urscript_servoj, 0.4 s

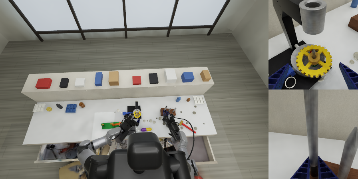R joints 2 -28 4 -79 26 -22 -40, 462 -308 81, 96 25 -13, 26 -97 0, 15. L joints -30 40 -62 -104 -21 30 23, 419 -10 89, 70 -58 -42, -63 -77 0, 94. Camera 31 19 1317, 49 -2 -87, -5 -100 0
servoj([0.0335, -0.4832, 0.0773, -1.3851, 0.4533, -0.3777, -0.7040]) # right
rq_move(219) # right
servoj([-0.5299, 0.7058, -1.0892, -1.8199, -0.3698, 0.5273, 0.4009]) # left
rq_move(23) # left

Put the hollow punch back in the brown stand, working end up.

servoj([0.0119, -0.4582, 0.0641, -1.3175, 0.4549, -0.4221, -0.7314]) # right
rq_move(255) # right
servoj([-0.5727, 0.6434, -1.0938, -1.7151, -0.3628, 0.4991, 0.4001]) # left
